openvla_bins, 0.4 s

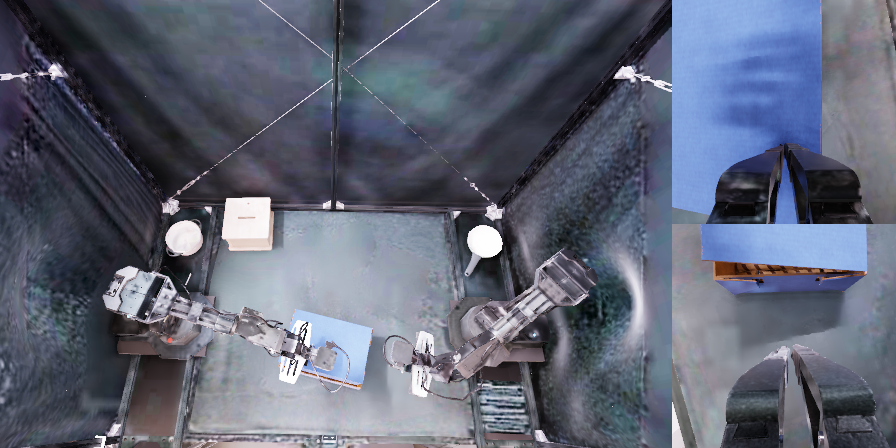R 170 374 1028, -53 25 81, 24 -87 43, 0. L -82 366 1052, 25 48 84, -25 87 -42, 0. Camera 1250, 2 -43 -90

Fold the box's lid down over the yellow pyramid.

128 128 128 128 128 128 0 127 136 139 128 128 128 0
